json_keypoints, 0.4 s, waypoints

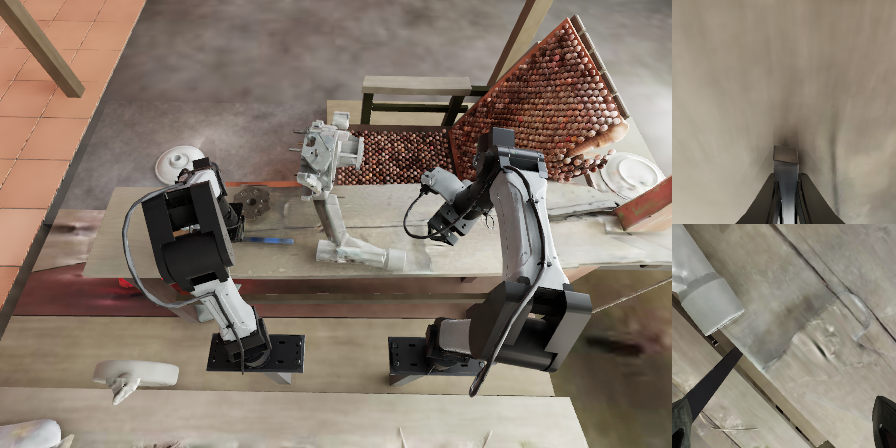R 249 -201 182, 16 20 -97, 77 -64 -1, 88. L 281 282 17, 1 -10 -99, 100 -6 1, 10. Camera -123 33 845, 48 0 -88, 2 -100 1
{"right": {"points": [229.9, -225.2, 298.1, 207.2, -166.8, 182.4, 290.1, -235.4, 181.6]}, "left": {"points": [280.2, 294.3, 136.7, 296.3, 281.3, 17.6, 266.3, 282.9, 17.1]}}

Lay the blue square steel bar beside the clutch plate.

{"right": {"points": [229.9, -225.2, 298.1, 206.9, -166.6, 182.4, 290.4, -235.6, 181.6]}, "left": {"points": [281.2, 293.2, 135.9, 290.8, 280.9, 16.5, 270.8, 281.6, 16.5]}}
